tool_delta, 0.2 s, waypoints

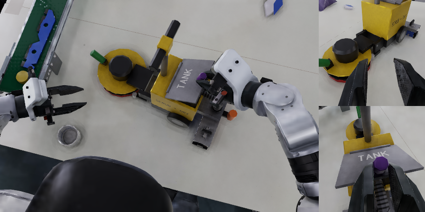R 89 566 222, -66 56 49, 61 2 79, 15. L -177 634 206, 93 26 27, 28 -1 -96, 30. Camera 761, 0 96 28, 100 0 0

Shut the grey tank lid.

R474503496499517518492 L500500500500500500501
